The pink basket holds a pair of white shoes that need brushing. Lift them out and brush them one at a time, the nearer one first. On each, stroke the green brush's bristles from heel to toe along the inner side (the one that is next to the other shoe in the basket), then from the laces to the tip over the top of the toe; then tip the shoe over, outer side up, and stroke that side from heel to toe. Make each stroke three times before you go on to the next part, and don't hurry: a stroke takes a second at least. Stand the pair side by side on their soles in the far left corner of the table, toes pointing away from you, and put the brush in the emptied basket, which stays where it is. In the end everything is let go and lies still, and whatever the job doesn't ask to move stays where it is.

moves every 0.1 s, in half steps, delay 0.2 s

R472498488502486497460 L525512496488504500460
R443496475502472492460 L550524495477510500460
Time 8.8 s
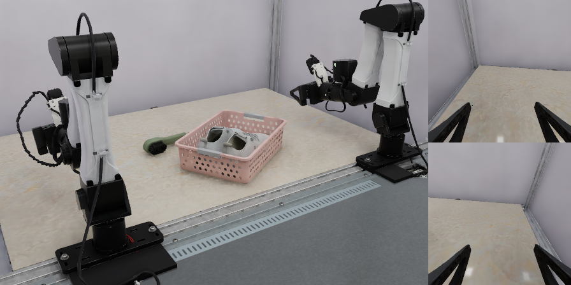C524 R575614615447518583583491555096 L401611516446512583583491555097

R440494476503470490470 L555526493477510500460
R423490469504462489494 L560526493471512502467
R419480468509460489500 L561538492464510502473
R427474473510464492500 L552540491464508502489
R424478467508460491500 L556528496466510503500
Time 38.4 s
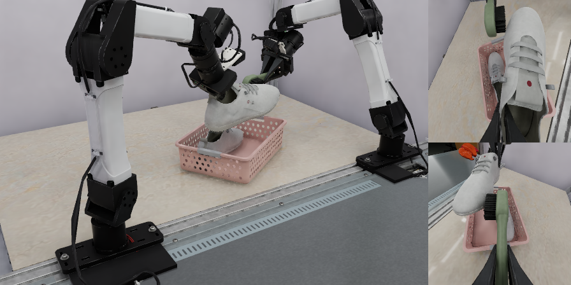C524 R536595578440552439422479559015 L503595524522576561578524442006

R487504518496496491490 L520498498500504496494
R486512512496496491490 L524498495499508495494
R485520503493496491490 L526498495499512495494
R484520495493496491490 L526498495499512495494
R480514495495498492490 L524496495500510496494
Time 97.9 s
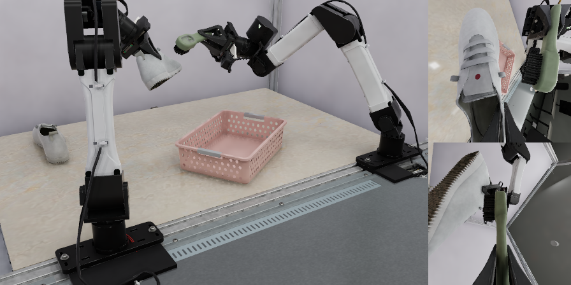C524 R489558560422467447554421470014 L466570532566569531574433492006

R501480487 L506472497508502491495
R502480485 L506482497504502493495
R502482485 L505486496505502496495
R503484490 L502490497
R502484497 L499494497
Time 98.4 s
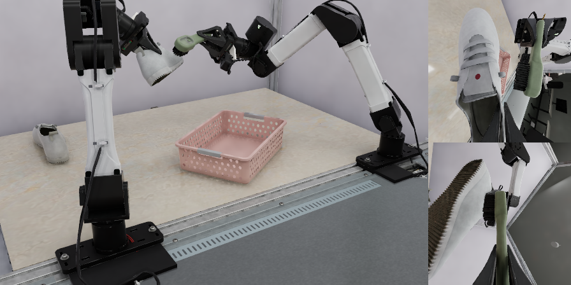C524 R489558556422467447554421470014 L467567532569564532570430489006

R503484502 L499496497
R502484504 L499496497
R503484502
R503484502
R503486502
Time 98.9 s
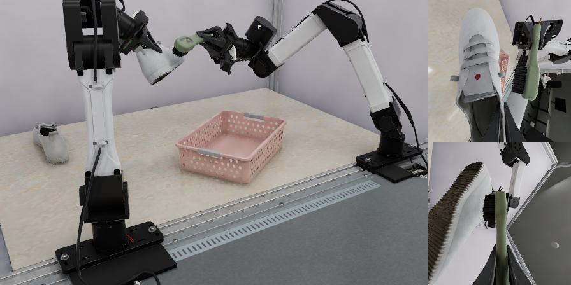C524 R489558555422467447554421470014 L467566532570563533569429488006

R502490501 L499504502
L498506503
L498508503
R498504499 L498508503
R498504499 L498508503
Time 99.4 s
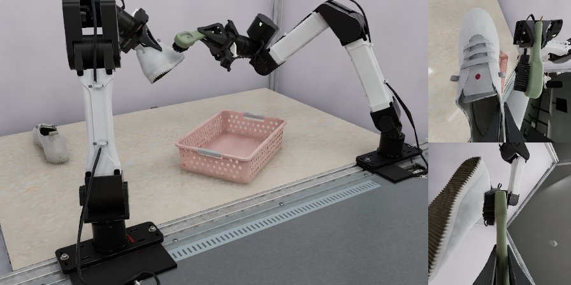C524 R489556556421466449554422469014 L467565532570563534570429487006

L499508502
L499508502
L499508502
L499506502
L499504502
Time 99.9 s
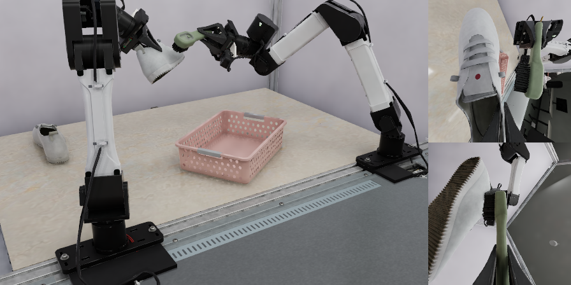C524 R489556555421466449554422470014 L467565532570563534570429487006

L499504502
hold
hold
L500504500
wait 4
R495502469505504503490
R491500441509510505490
R492498435509512505490
R490486427509512508490
R489474433510512511490
R488476449508512510490
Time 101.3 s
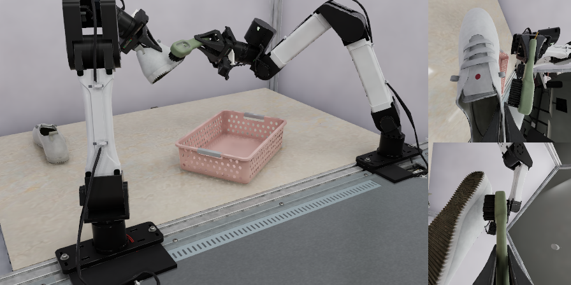C524 R487559546421468448553422468014 L467566532570563533570429488006

R470496457508508507490
R455508457506506506490
R457508470506504506490
R451530501499500502490
R448554532496498495490
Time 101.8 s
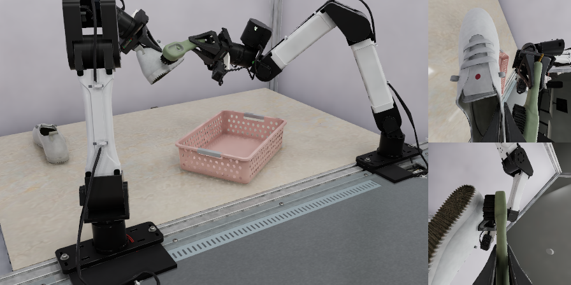C524 R484558533421467449555425463014 L467566532570563533570429488006

R469548565490494494490
R491538590486492492490 L505496499
R506534601486492489490 L509492496499502495495
R507534613487498487490 L511490490497502494495
R503538618489500487490 L510488487497502494495
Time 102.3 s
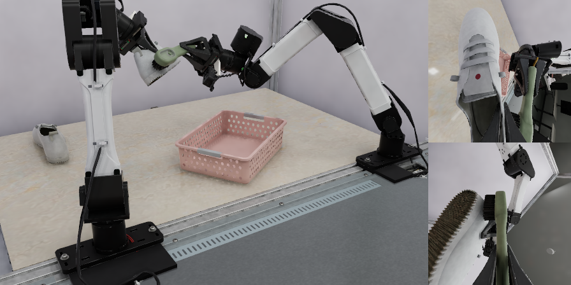C524 R479562536424465446557425467014 L465567534567565535572432488006

R497542607490502485490 L512488488498502492495
R497544612494506483490 L512488488498502492495
R497546607495510481490 L510486492500502493495
R497544600498510480490 L509488493
R500542607496508479490 L508488495
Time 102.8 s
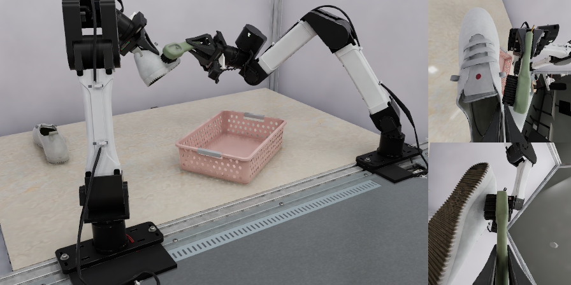C524 R482563555422466448555422469014 L465568533568565534571431490006

R506540612493506480490 L505488499
R505538610491506481490 L505490499
R505548614483496481490 L503492499
R505556614477488480490 L500492500
R503560604476484481490 L500494500505502503495
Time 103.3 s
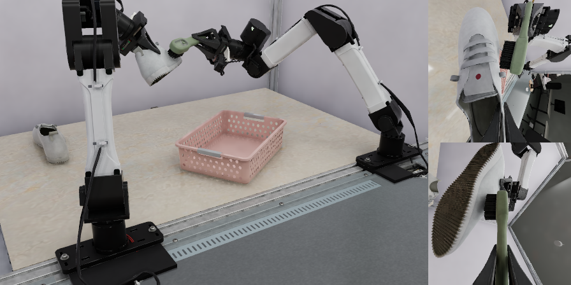C524 R485562569419469450551420467014 L466567532570564533570429491006

R509562607477486480490 L500494500505502503495
R511556604481486482490 L501492503508504502495
R509546587486486485490 L500492504510504503495
R532506552495490492490 L499492506510502503495
R555466514503494499490 L496494507509500505495
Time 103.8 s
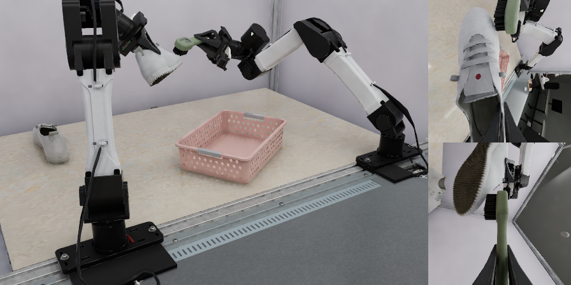C524 R486566588420467449549416478014 L466567531570564532569428492006

R555446465510498506490 L495496509508500507495
R549432433513502510490 L493498508506498506495
R540420421517504515490 L493502508503498506495
R520430414518508517490 L492506505
R499452411514510515490 L494508503498496503495
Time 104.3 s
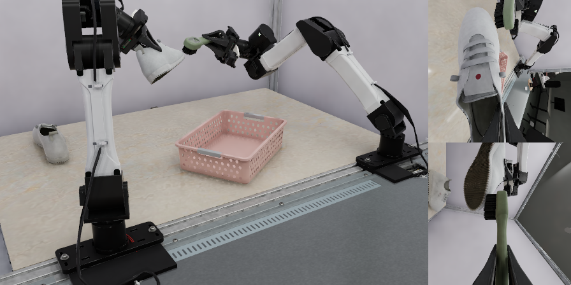C524 R493565590420468450546414480014 L467565532571562533568428487006

R485480419508512510490 L495510501495496504495
R476490426506512506490 L495510501495496504495
R476488430506514506490 L496510500495496504495
R479484434505514508490 L496508500495498501495
R483480430507514509490 L497508498
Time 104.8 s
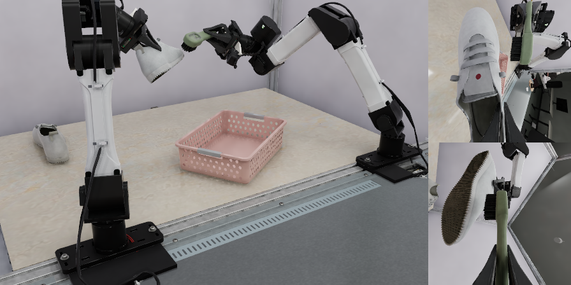C524 R492559568421468447552419472014 L466565532570563535570429487006

R485478426508514510490 L498506499
R488480430508514510490 L499506497
R489478428508514510490 L499504497
R487478427508512510490 L499504497
R489480428507512509490 L499504497
